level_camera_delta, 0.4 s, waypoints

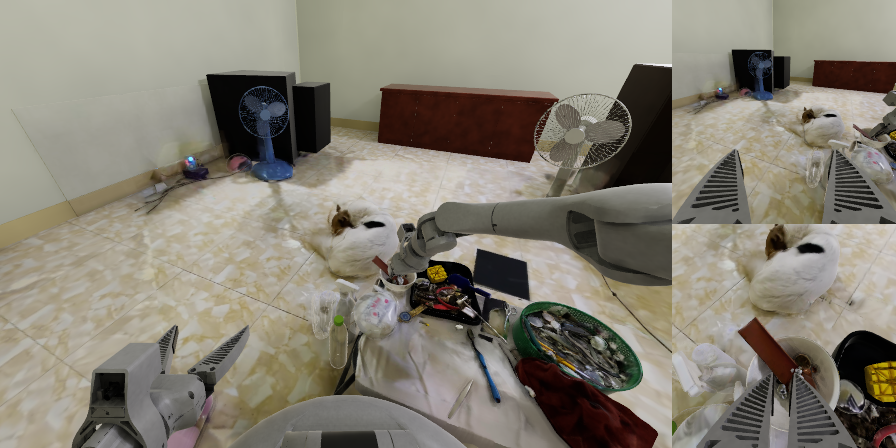R 205 644 674, -8 87 49, 99 0 16, 22. L -224 431 300, 2 34 94, 100 -2 -1, 119. Base. Camera 711, 0 55 84, 100 0 0

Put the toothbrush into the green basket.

R511457487494503500506 L500500500 B500500500
